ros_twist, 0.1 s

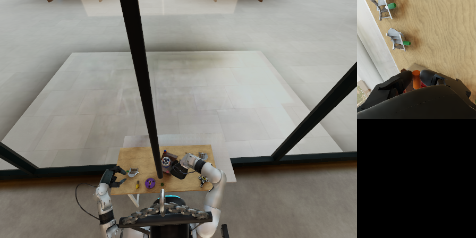R 333 -58 162, 62 -9 -78, -72 34 -61, 12, tips -25 70 123, -24 89 121, -58 39 54. L 277 246 192, 21 -86 -46, 98 16 15, 20, tips 13 66 125, 12 89 123, 46 35 50. Camera -75 -17 1056, 66 -4 -75, -5 -100 1

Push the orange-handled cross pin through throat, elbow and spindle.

right_twist: {linear: {x: 0.011, y: 0.020, z: 0.003}, angular: {x: 0.00, y: 0.00, z: 0.00}}
right_gripper: {position: 0.000}
right_thumb: {thumb_x: 0.000, thumb_y: 0.000, thumb_z: 0.000}
right_index: {index_x: 0.000, index_y: 0.000, index_z: 0.000}
right_middle: {middle_x: 0.000, middle_y: 0.000, middle_z: 0.000}
left_twist: {linear: {x: 0.000, y: 0.000, z: 0.000}, angular: {x: 0.00, y: 0.00, z: 0.00}}
left_gripper: {position: 0.026}
left_thumb: {thumb_x: 0.000, thumb_y: 0.000, thumb_z: 0.000}
left_index: {index_x: 0.000, index_y: 0.000, index_z: 0.000}
left_middle: {middle_x: 0.000, middle_y: 0.000, middle_z: 0.000}
